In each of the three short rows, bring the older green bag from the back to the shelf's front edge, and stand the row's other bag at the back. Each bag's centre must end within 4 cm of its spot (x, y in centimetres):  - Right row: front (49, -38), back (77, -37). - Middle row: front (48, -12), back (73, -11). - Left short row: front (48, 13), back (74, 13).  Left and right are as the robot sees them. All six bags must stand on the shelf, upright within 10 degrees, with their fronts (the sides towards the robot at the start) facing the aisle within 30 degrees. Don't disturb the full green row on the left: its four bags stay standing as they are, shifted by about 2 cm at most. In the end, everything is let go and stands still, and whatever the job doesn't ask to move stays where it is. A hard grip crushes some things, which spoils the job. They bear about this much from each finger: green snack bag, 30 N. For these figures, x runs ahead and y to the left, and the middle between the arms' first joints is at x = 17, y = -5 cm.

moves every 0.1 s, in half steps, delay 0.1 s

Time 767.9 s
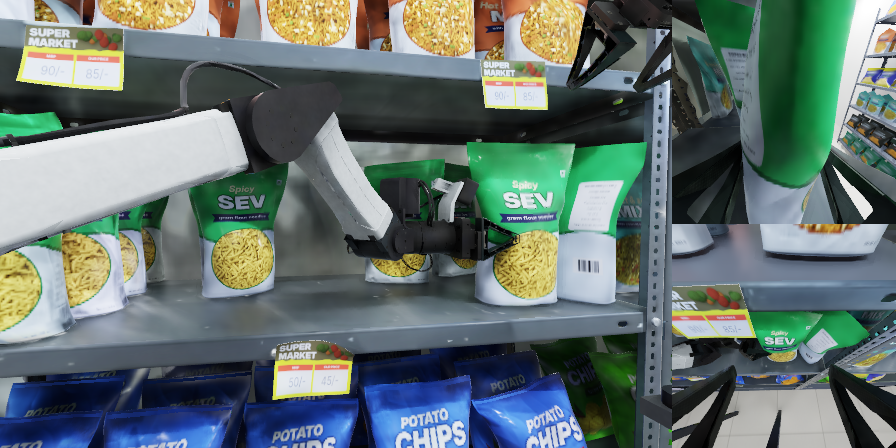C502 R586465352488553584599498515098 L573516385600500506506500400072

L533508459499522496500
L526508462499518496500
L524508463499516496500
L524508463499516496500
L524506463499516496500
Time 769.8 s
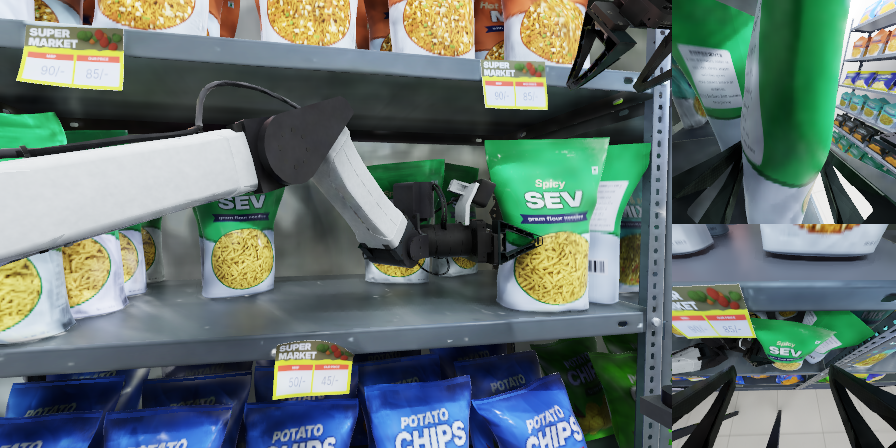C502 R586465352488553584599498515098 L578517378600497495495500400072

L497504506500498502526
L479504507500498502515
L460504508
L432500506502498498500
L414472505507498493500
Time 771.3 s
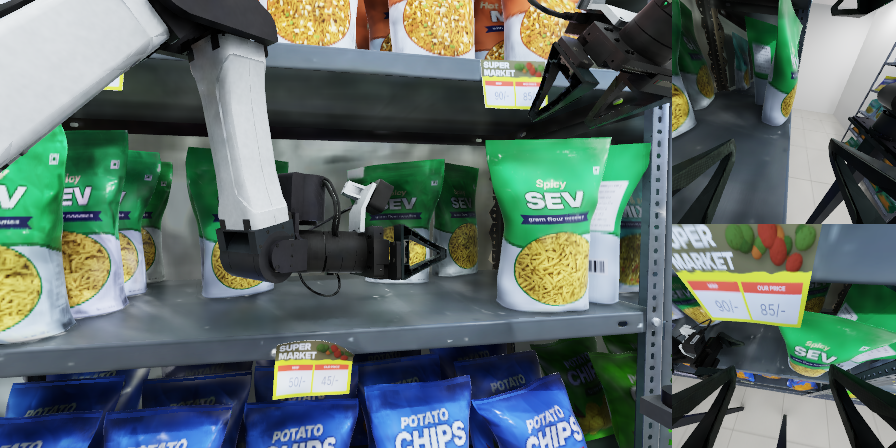C502 R569477353470549581594501534098 L526517362594506533533490406097

R447502528535500510500 L372396480521442509500
R445498528537502512500 L374416480514444514500
R435496528538502514500 L379440481505448517500
R425494527542502519500 L384460478499450520500
R414490531543502523500 L389472474495452521500
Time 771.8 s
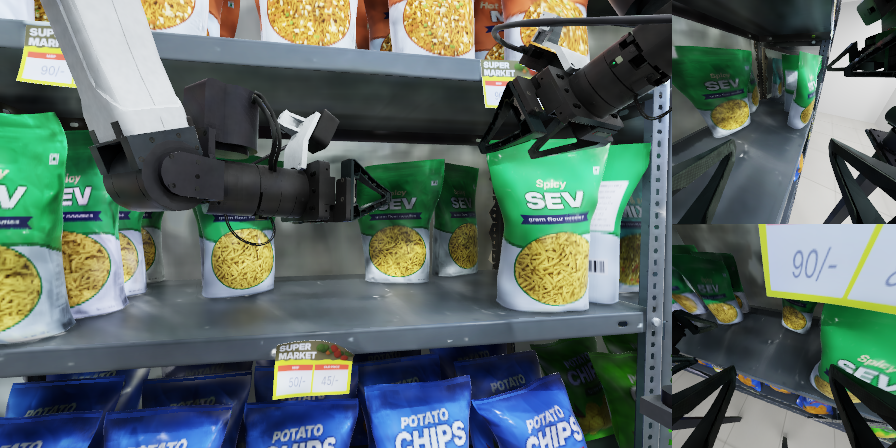C502 R554486354458540581588499547098 L506500356582506557557496418097

R410486534542502527500 L389482472490454523500
R413478541540504527500 L387490472488456522500
R416474544536502528500 L385500470484456524500
R420466542534500530500 L386510466480456525500
R419460542532496529500 L387516462478458527500
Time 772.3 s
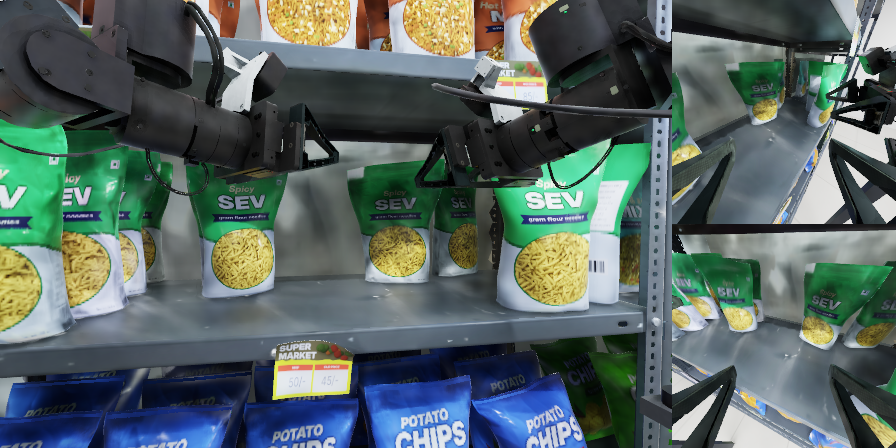C502 R534495358450527582585496553098 L488489350566512574575497434097

R415460539532492529500 L381514459476456527500
R413462537532490527500 L377504458474454524500
R411464537530488527500 L370486453474452522500
R408460534530484527500 L364478448473452520500
R396456540532480529500 L361484444469450519500
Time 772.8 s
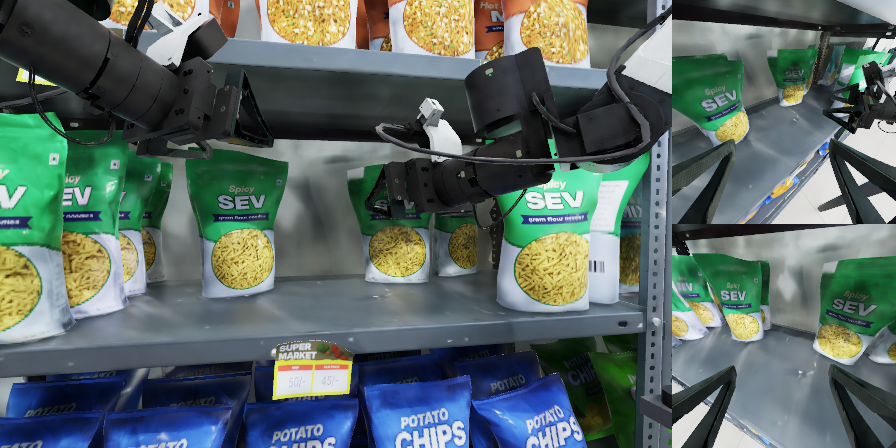C502 R519503367447520582583496555098 L467485343544527586589498455097

R384448544533476532500 L364490440467452519500
R373450551533474534500 L376494440465456517500
R370456554533472532500 L388496442465460515500
R365466558533470532500 L415496446470472511500
R369476562532468529500 L441498452472484510500
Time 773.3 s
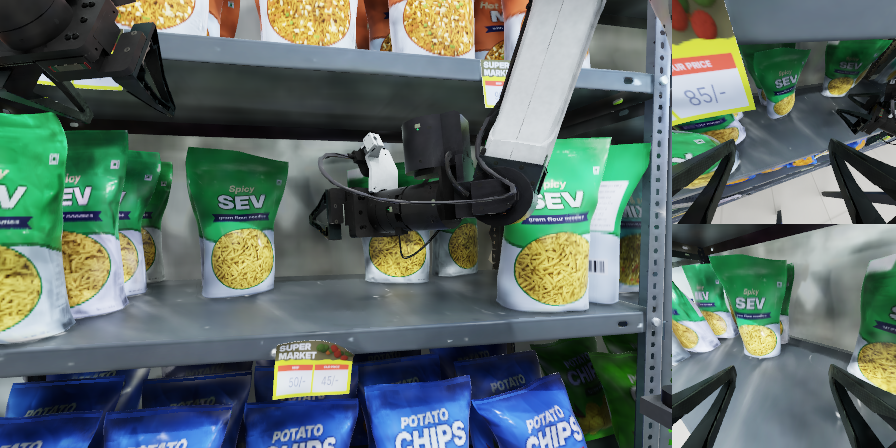C502 R496508378436507576576500565098 L440478336509544589600498491097

R377484562530464529500 L465504462479494507500
R383488561530462527500 L481500469485500506500
R400490557527460524500 L500498476493506507500
R413496551525458522500 L507492481499510508500
R432496546519454521500 L510490485503510507500
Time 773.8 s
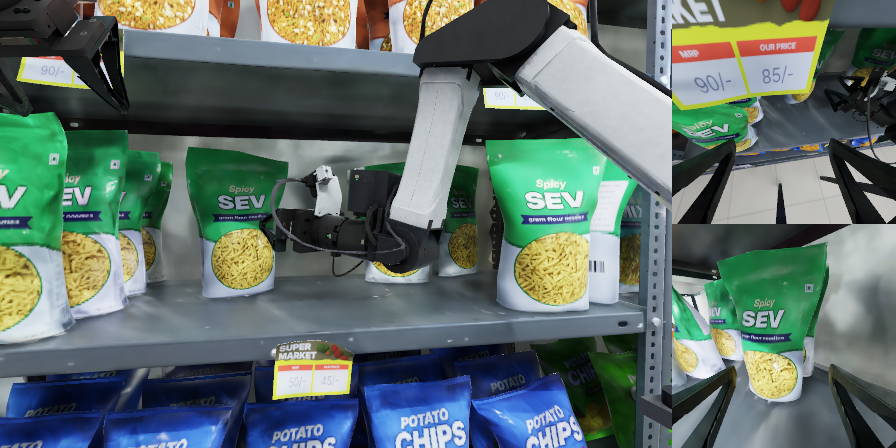C502 R472510395422486561562501579098 L431479331499557582600498503097

R442498546517450519500 L508488487505510507500
R458502536512450514500 L508486489507508507500
R469504530508450511500 L506484491507508507500
R477510517505454507500 L506484491507506507500
R482516511502458502500 L505486493507504505500
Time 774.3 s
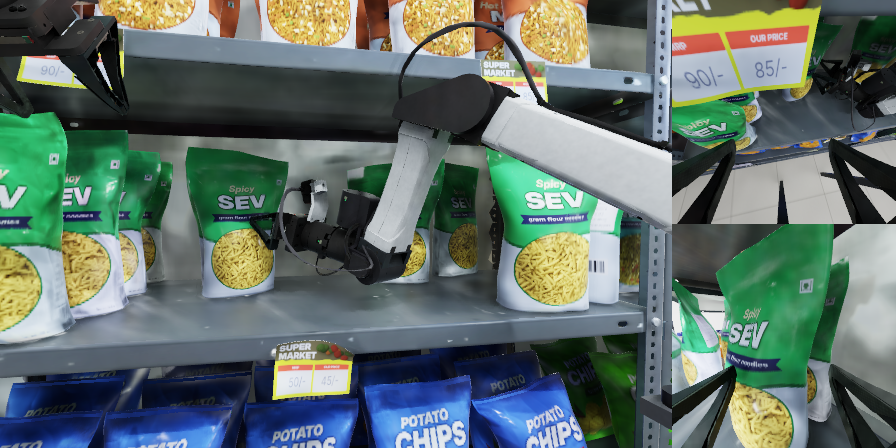C502 R465508407413472542543501590098 L432479331501557582600499500097

R489522504500464498500 L503492494
R493524505499470496500
R494528501497478493500
R492534499495486493500
R492538497495490493500
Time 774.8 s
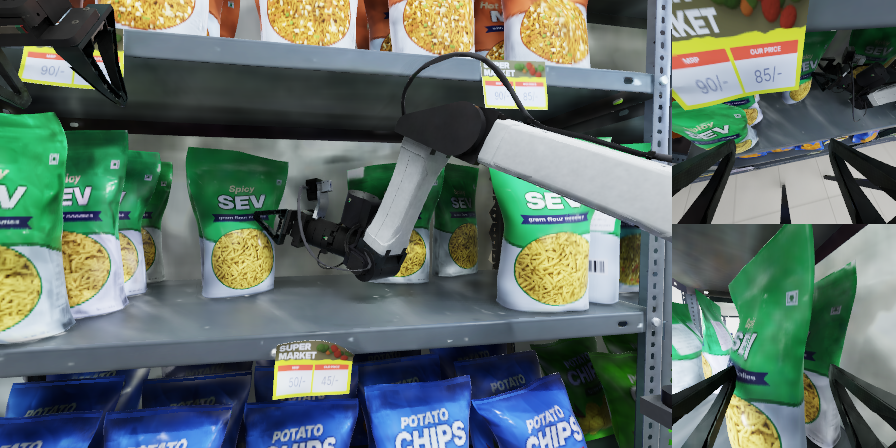C502 R464506409409469526527499596098 L432477330501555584600501498097

R492538499495494493500
R494534501495496493500
R494532501495496495500 L496502501
R496528501497498495500 L496502501
R498520502 L496502501
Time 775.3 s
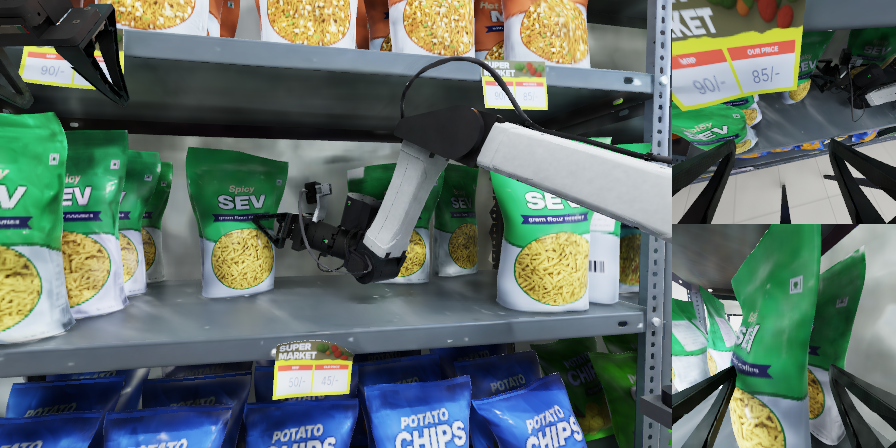C502 R463510408407471524525501597098 L433477330501555584600501498097

R498508502
hold
R500496502
hold
hold
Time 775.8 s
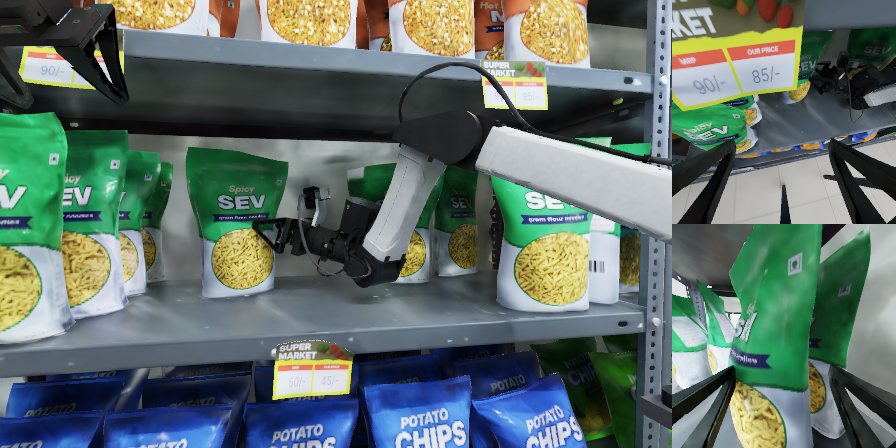C502 R463511408407472523524501597098 L433477330501555584600501498097

hold
R508496503500494500500
R515492508500488502500
R524488514500480502500
R529486519500474502500
R520484513498466502500
R509480507498462502500
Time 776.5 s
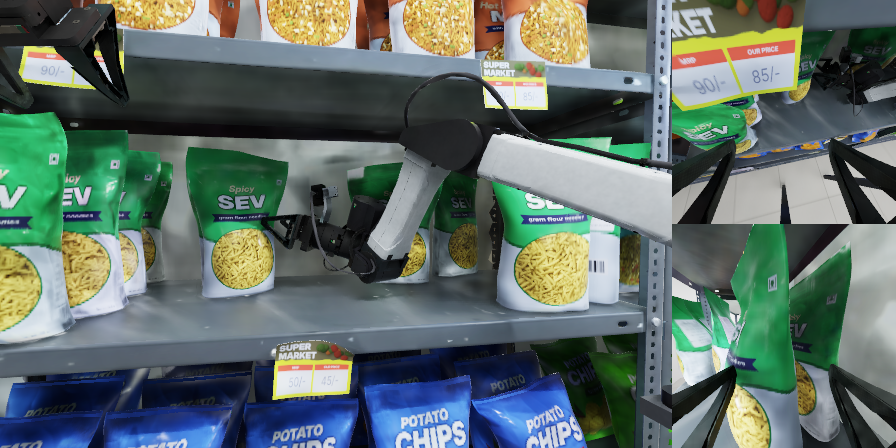C502 R467508413406470516517500599098 L433477330501555584600501498097

R475484490496466499500
R451492476494472497500
R450504468493482495500
R450512460491488494500
R461516451491492494500
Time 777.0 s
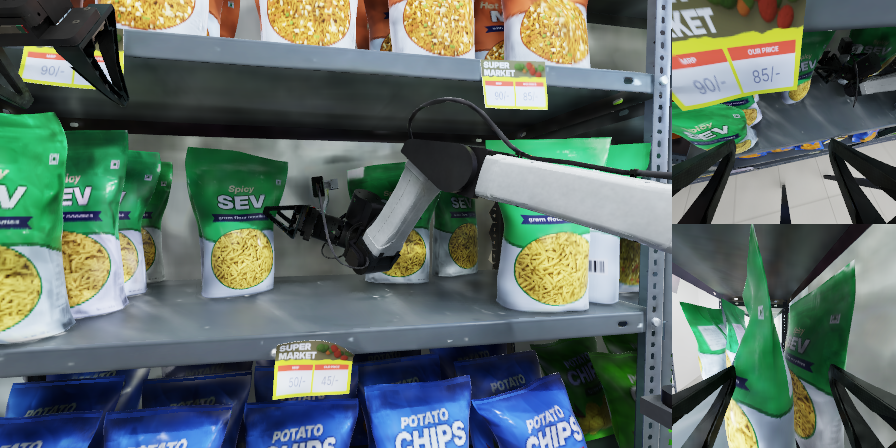C502 R463504412405468500501497600098 L433477330501555584600501498097

R471514451491496494500
R487510443493498495500
R496486437
R505450428507504505500
R509422414515504510500
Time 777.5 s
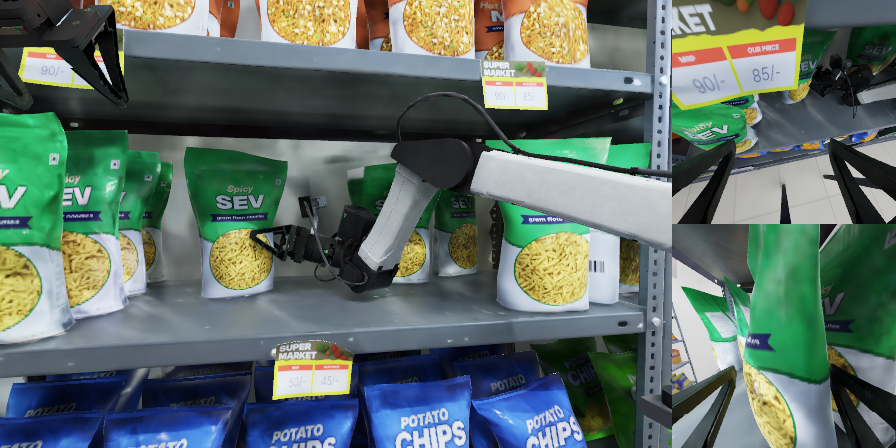C502 R461516403403477501498510600098 L433478330501555584600501498097

R510422412519502509500
R511428417521500509500
R504436446521500507500
R498444471519502507500
R488452496518502503500
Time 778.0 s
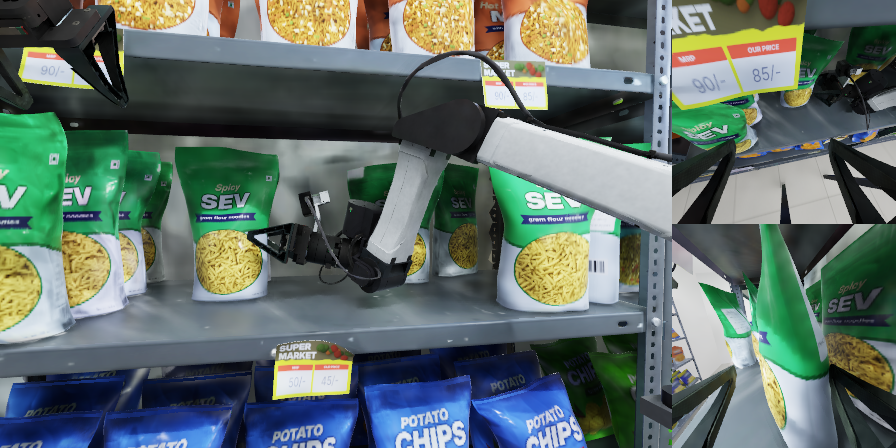C502 R462516393402480500498509600098 L433478330501555584600501498097

R480460511514502498500
R473468520513500494500
R470476522509500491500
R473492518506500489500
R478506509502498486500
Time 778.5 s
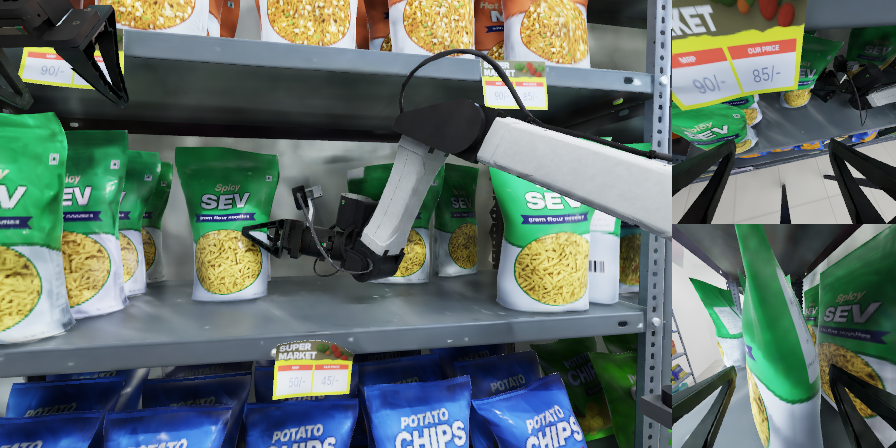C502 R458513397402482500500503600098 L433478330501555584600501498097

R479512503502498486500
R482514499502498486500
R483512495502498488500
R483510493504498488500
R481510491504498488500
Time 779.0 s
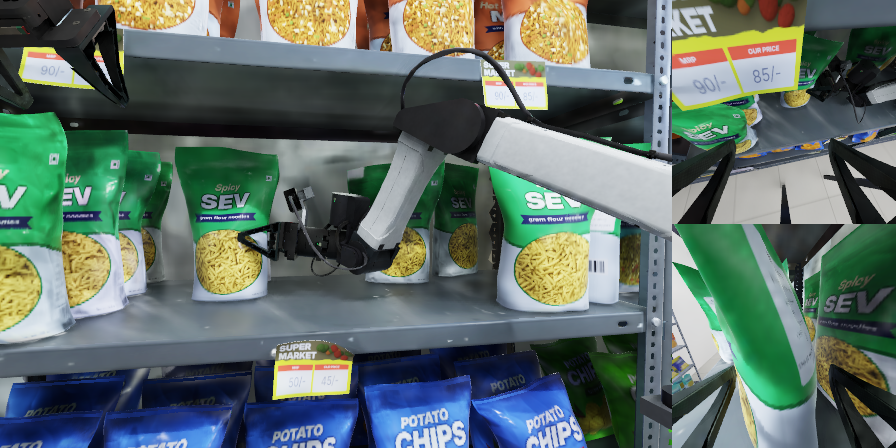C502 R456516398401489499499503600098 L433478330501555584600501498097

R483506493504500488500
R487500494503500492500
R489492494
R490482496
R492480497
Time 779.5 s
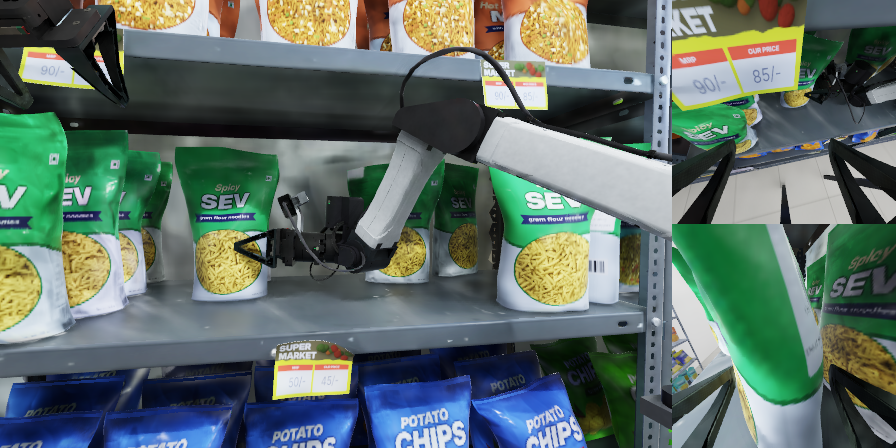C502 R455520397400495498498504600098 L433478330501555584600501498097

R492478497
R493478495
R492478497
R494476497
R498474502
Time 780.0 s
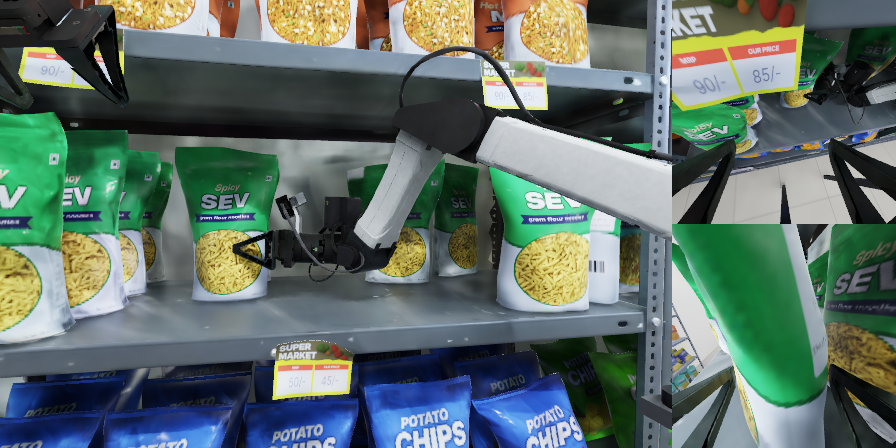C502 R454521397400497498498503600098 L433478330501555584600501498097

R498474502
R498476502
R498476500
R498478500
R500482500
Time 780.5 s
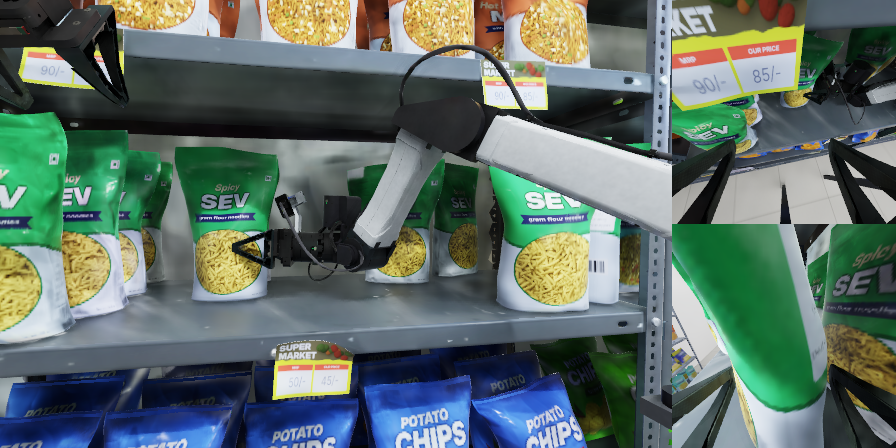C502 R454520397400496498498503600098 L433478330501555584600501498097

R500488500
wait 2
R500504500
R502504500
R502504500
R500504500
R502504500
hold
R502504500
R500504500
R500504500500500500495
R502504500500500500495
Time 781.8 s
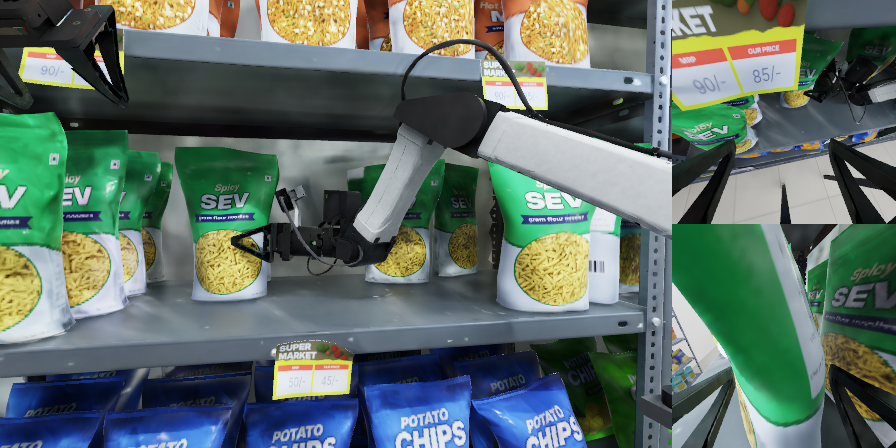C502 R454517397400495498498501600097 L433478330501555584600501498097

R502504500500500500490
R502504500500500500490
R502504500500500500490
R502504500500500500490
R502504500500500500490
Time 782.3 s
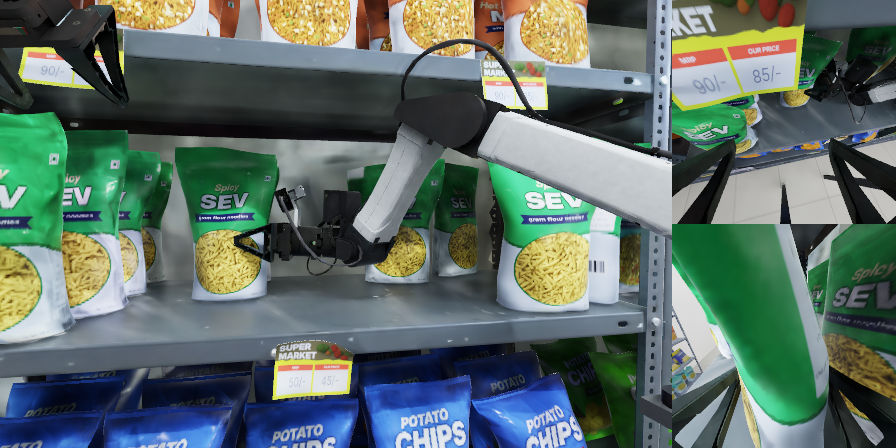C502 R454517397400495498498501600084 L433478330501555584600501498097

R502504500500500500490
R502504500500500500490
R502502500500500500495
R502504500500500500495
R500504500500500500495
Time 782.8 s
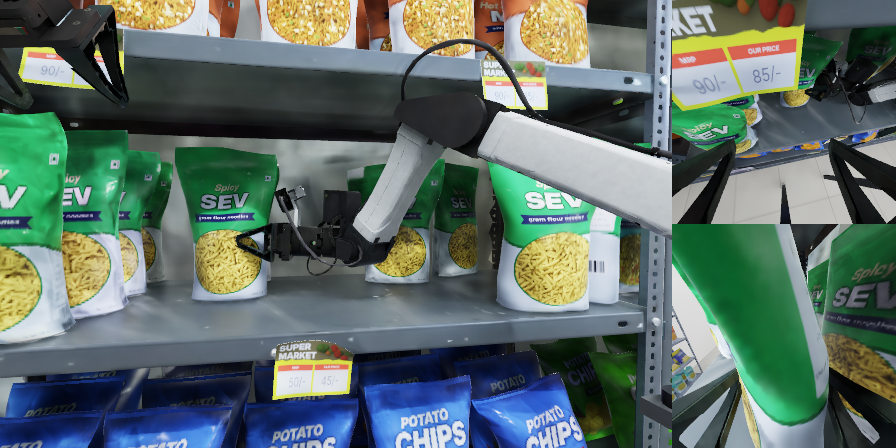C502 R454517397400495498498501600082 L433478330501555584600501498097

R500504500500500500505
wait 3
R499500492500502500500
R499498484500504502500
R500496476500508502500
R497494465498510502500
R496494449496512501500
R492492434496512501500
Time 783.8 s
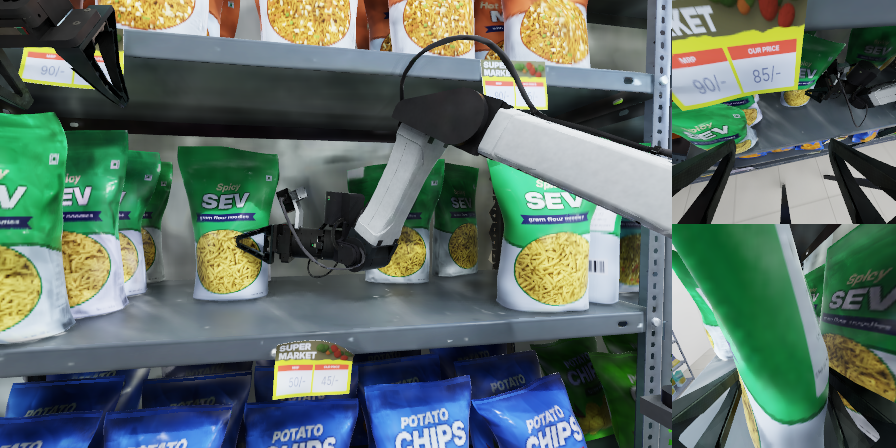C502 R455517396400493504504500600082 L433478330501555584600501498097

R493492418498514502500
R492492412498516502500
R495492404498518500500
R497492404500518500500
R497492402500518498500
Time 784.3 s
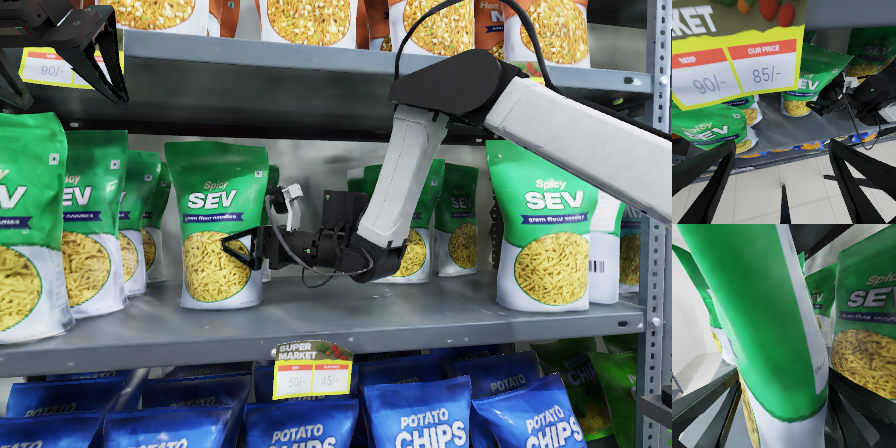C502 R454517381402491515515501599082 L433478330501555584600501498097

R495490404501520496500
R484490410501518496500
R473492417501518494500
R460494431501518494500
R457498441501518494500
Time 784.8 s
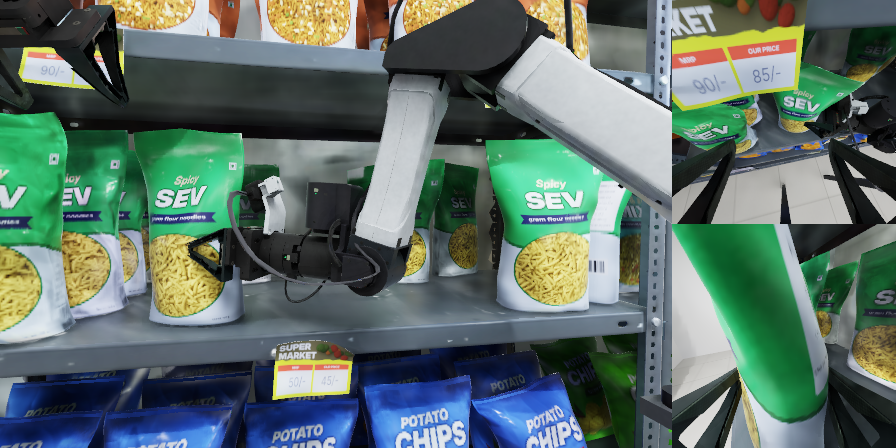C502 R450517361404493526525501597082 L433478330501555584600501498097

R462500460499516494500
R464504474499514492500
R475504490501510492500
R484504498501508494500
R492504501501504494500
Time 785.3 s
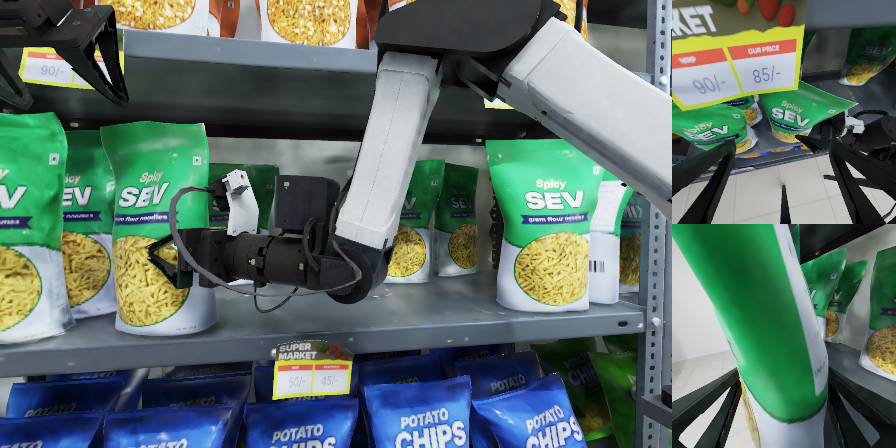C502 R444517355405494531531501595082 L433478330501555584600501498097

R493504503501504494500
R493504503501504494500
R493504503501504494500
R494504501
R496504501
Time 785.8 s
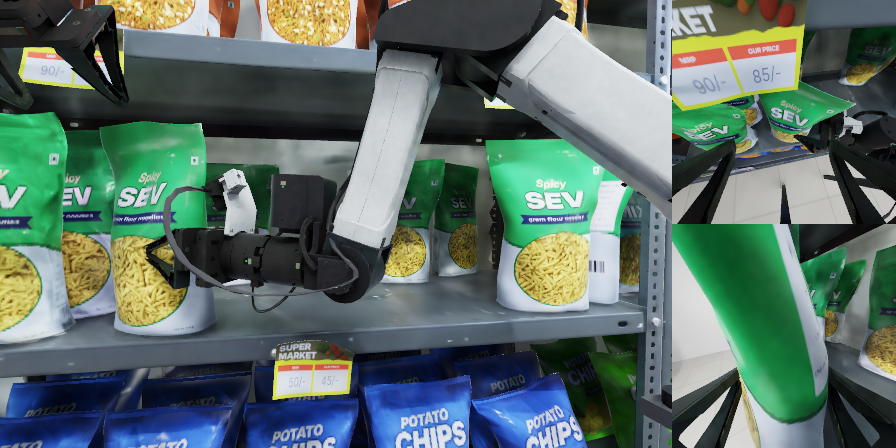C502 R444517355406494532532501595082 L433478330501555584600501498097

R498504500
R500504500
R502504500
R502504500
R502504500
R502504500
R502504500
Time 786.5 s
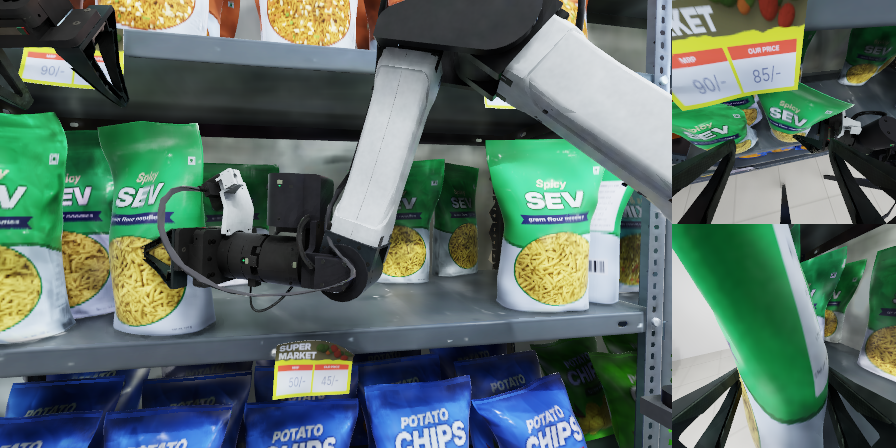C502 R443517355406495533533500594082 L433478330501555584600501498097

R502504500
R502504500
R502504500
R502504500
R502504500500500500517
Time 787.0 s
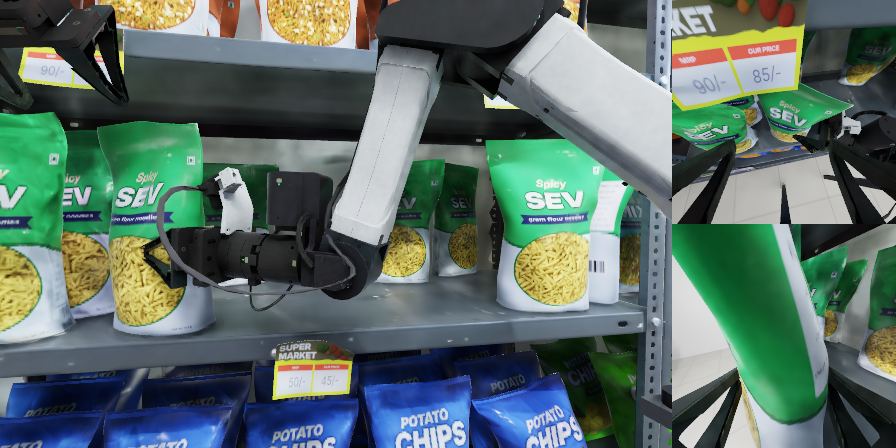C502 R443517355406496533533500594082 L433478330501555584600501498097

R502504500500500500517
R502502500500498500511
R502496498
R500496498
R501494496497498506500
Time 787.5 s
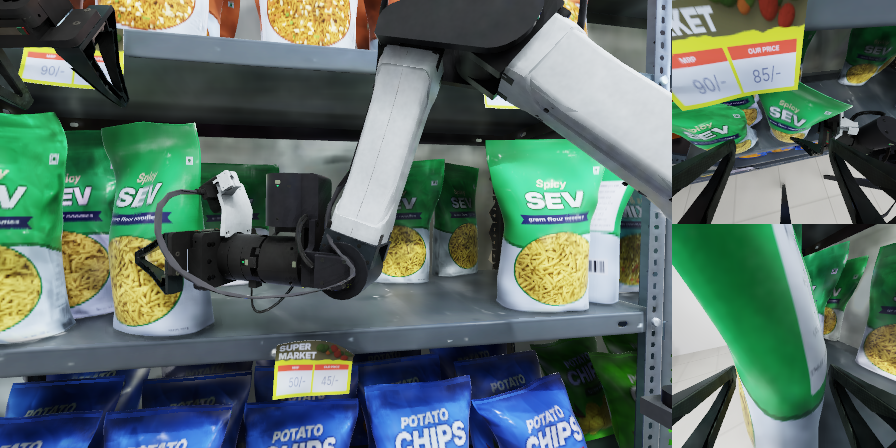C502 R443518355406498533534498594098 L433478330501555584600501498097

R518494491
R535492485
R561484483
R574458483502498511500
R580436508503498517500
R582428535505498521500
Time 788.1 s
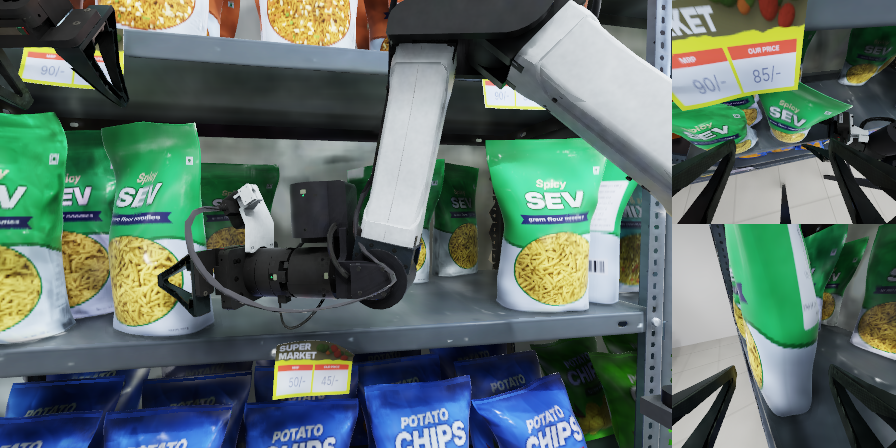C502 R454524352406505534533499594098 L433478330501555584600501498097

R563436565506498523500
R541446575505498521500
R515452583506494523500
R498456593506494525500
R485458611510494528500
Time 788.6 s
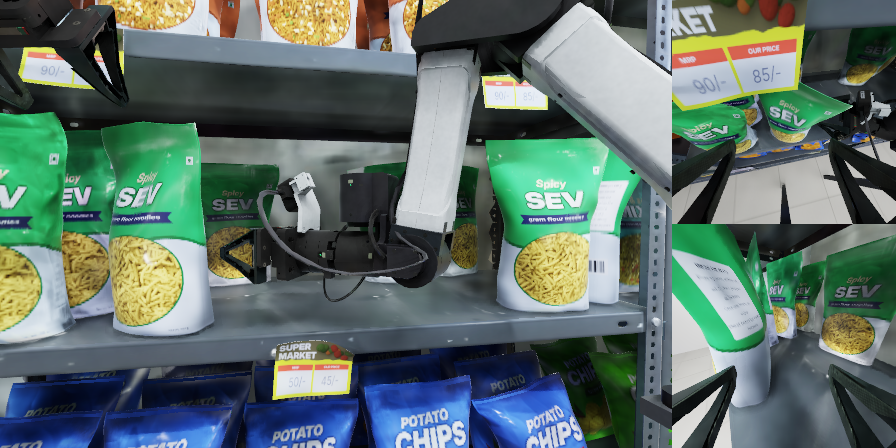C502 R465515370408495539539499592098 L433478330501555584600501498097

R481484619508494526500
R483502619505492521500
R483504619505492521500
R487500609505490521500
R488502601503490519500
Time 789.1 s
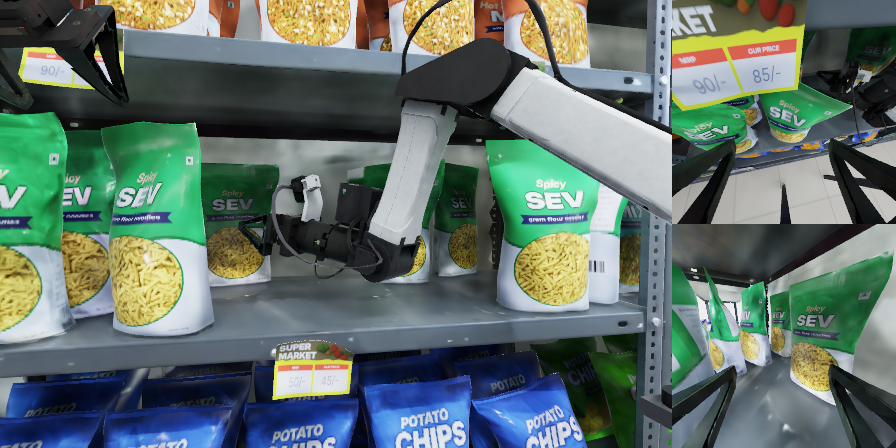C502 R463510396411479540542498591098 L433478330501555584600501498097

R495510586500488514500
R496516578496488510500
R499520585493488503500
R501520595492488499500
R497524595489488494500
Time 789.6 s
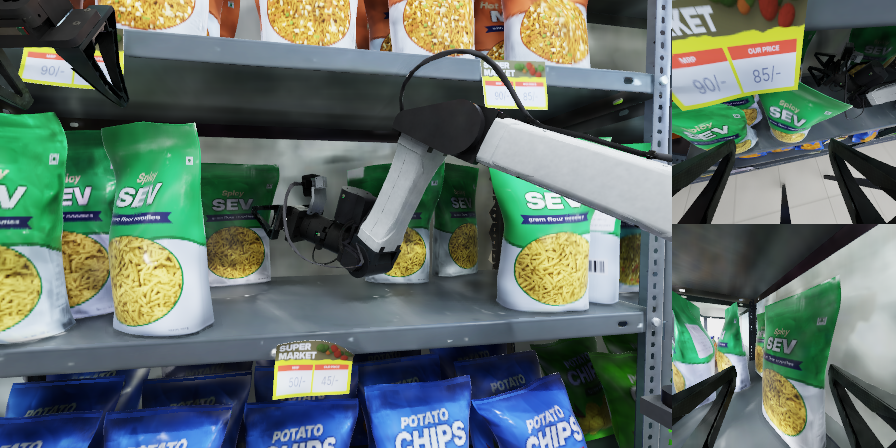C502 R464502415414465537540496591098 L433478330501555584600501498097

R494528588485490492500
R484542564482490487500
R477552545480490485500
R478562527480490487500
R483566516481492489500
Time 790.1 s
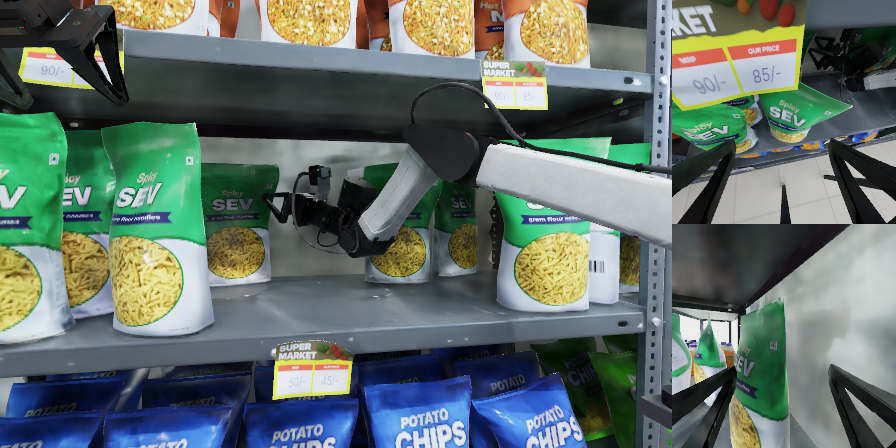C502 R464496430413464535539495592098 L433478330501555584600501498097

R487568508483492491500
R489562504485494492500
R489556504487494494500
R491550503489496494500
R493544503491496494500
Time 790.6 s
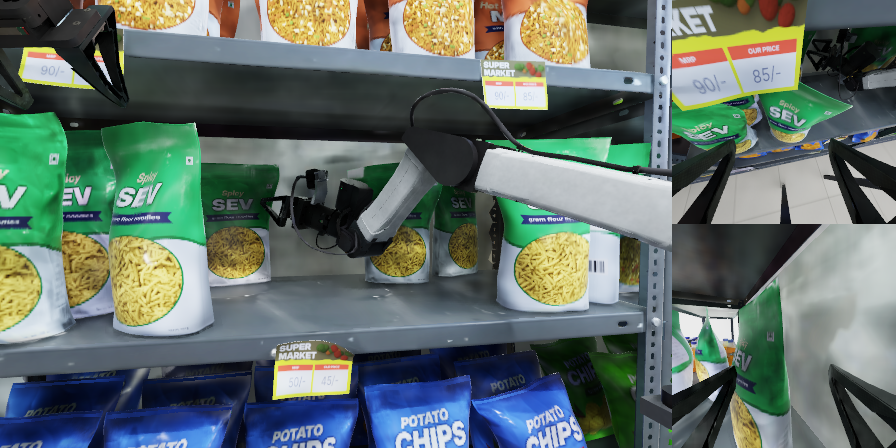C502 R463500431412469535537499593098 L433478330501555584600501498097

R496528501494498497500
R498508500
R500494500
R500488500
R502492500
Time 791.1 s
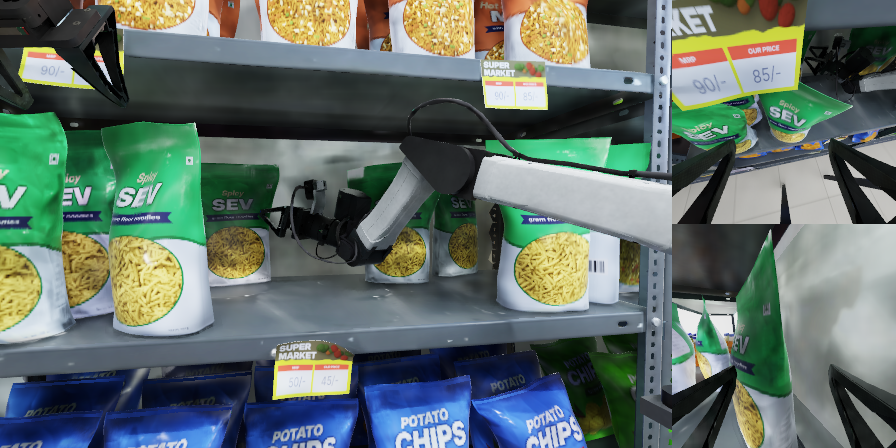C502 R462505432411472535536501593098 L433478330501555584600501498097

R500494500
hold
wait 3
R488492502500494498500
R475486506499490494500
R452486507495488491500
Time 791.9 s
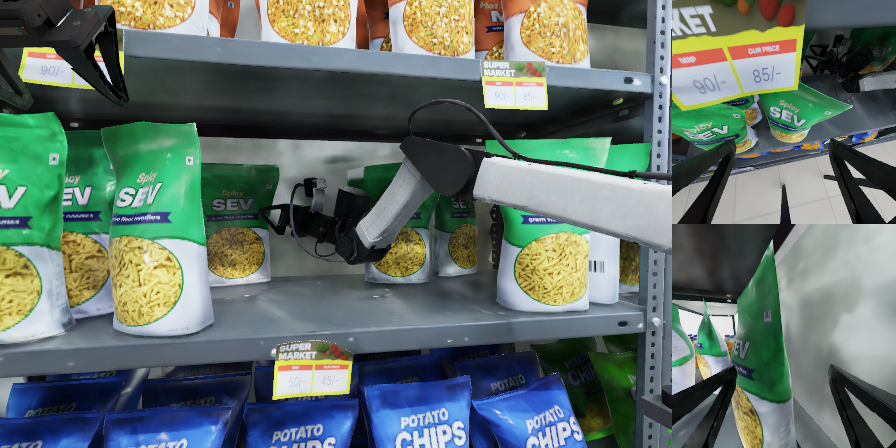C502 R461502432410470533535499594098 L433478330501555584600501498097

R437500504492490487500
R436520496490494486500
R436538482486494484500
R446546471486496484500
R458536469490500486500
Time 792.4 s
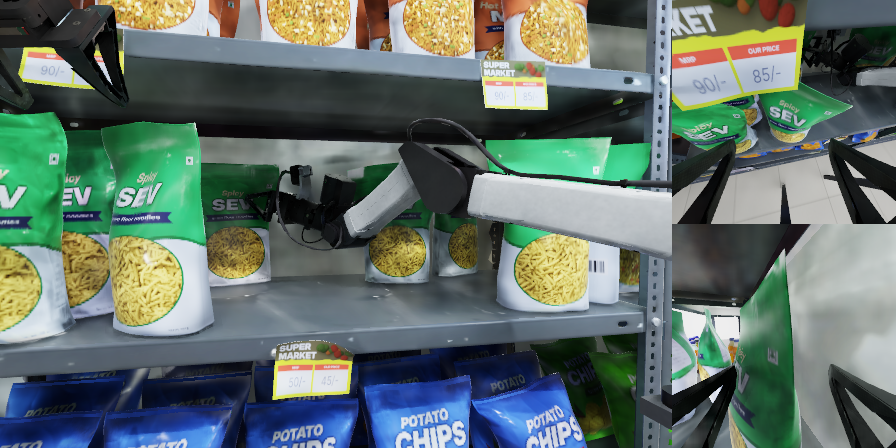C502 R451498431408473528529500596098 L433478330501555584600501498097

R471526463496502489500
R479518456495504491500
R487482441503506496500
R489428427512504504500
R490400407517502509500
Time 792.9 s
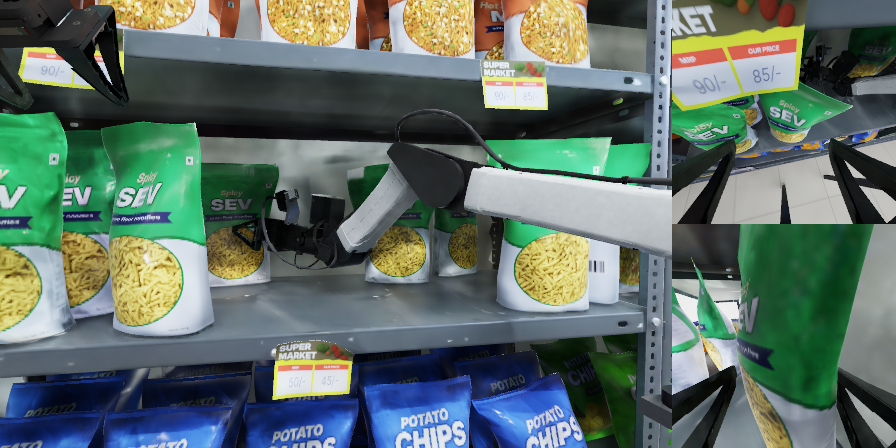C502 R449515425406487531530508595098 L433478330501555584600501498097

R488398395519500509500
R492406397519500509500
R496412408521500509500
R498420435519500509500
R501430456519502507500
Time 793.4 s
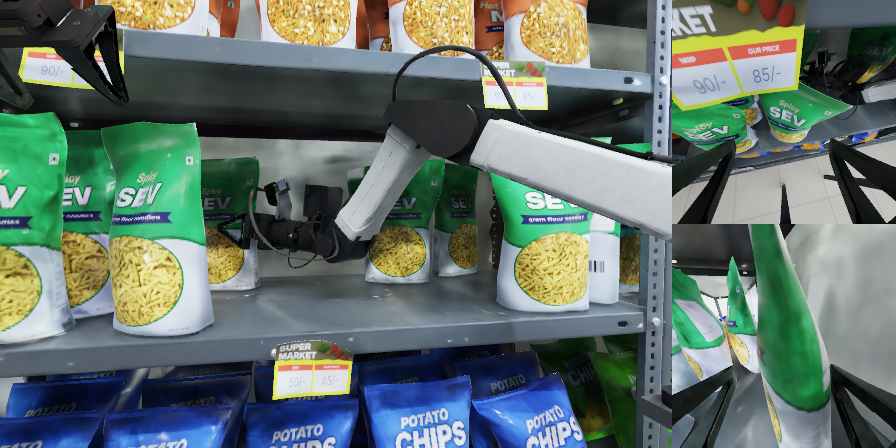C502 R447513408405490529529507596098 L433478330501555584600501498097

R499438484517502507500
R496444499515502504500
R491452517512502502500
R487462530510502500500
R485486542507502497500
